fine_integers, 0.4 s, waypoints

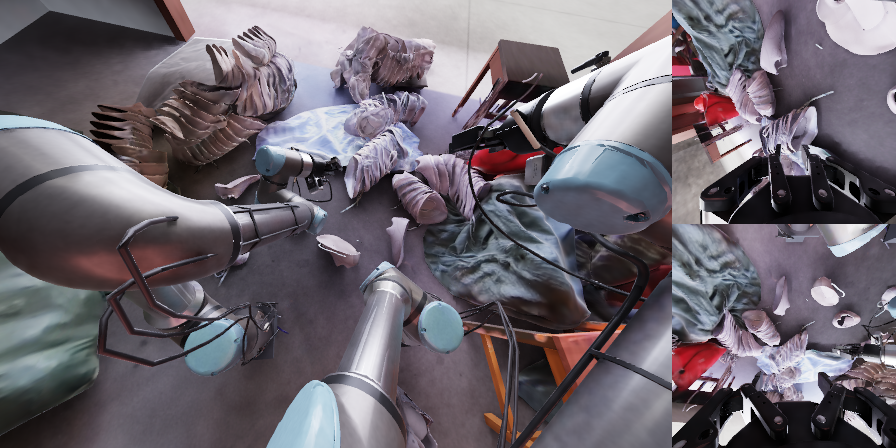R 370 -323 616, 47 1 -88, 0 100 1, 87. L 544 -51 314, 37 -62 -69, 3 75 -66, 37. Camera 84 2 953, 35 -6 -93, -7 -100 3
37037,-32342,61589,47,26505,171,8727,54416,-5080,31447,-1551,25913,-9818,3675

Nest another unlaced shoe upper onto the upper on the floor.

37036,-32342,61588,47,26505,171,8728,54262,-7275,40447,-3349,23946,-13275,3620
